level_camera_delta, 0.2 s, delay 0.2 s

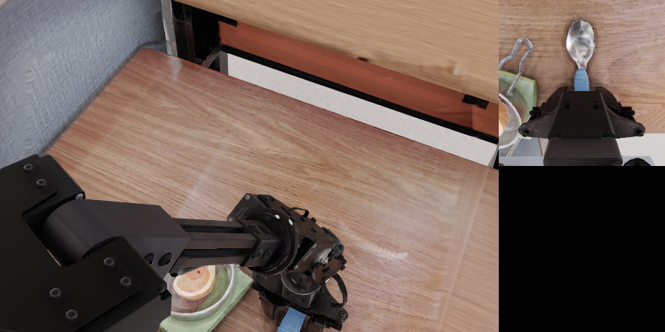R 49 589 234, -1 100 -1, 89 0 -46, 39. Camera 607, 0 81 59, 100 0 0

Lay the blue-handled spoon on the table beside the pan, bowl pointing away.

R504460498500502499501
